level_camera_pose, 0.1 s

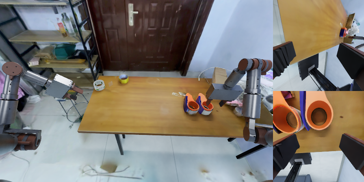R 485 583 453, 0 100 1, 99 0 -10, 72. L -353 525 474, 70 70 11, 71 -71 -1, 72. Base. Head 0 46. Camera 714, 0 72 69, 100 0 0
R621646363500600501599500490072 L412631369570570511571429499072 B500500500 E500500

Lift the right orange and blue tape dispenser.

B509500500
